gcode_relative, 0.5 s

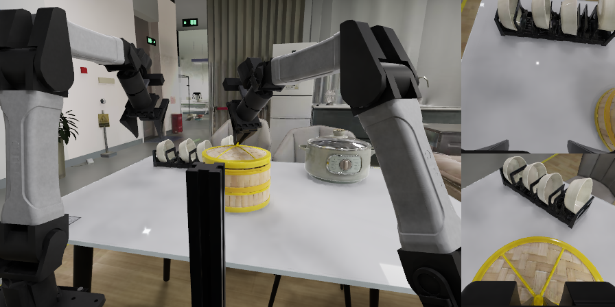R 453 20 185, 64 45 -62, 58 -82 0, 10. L 435 297 205, 63 0 -78, 0 -100 0, 74. Camera -286 -49 329, 96 12 -24, 12 -99 0

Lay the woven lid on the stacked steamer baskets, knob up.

T1 G91 G1 X0.4 Y2.0 Z-1.2 A0.0 B0.0 C0.0 S0.0
T2 G91 G1 X0.3 Y0.0 Z-0.7 A0.0 B0.1 C0.0 S73.8
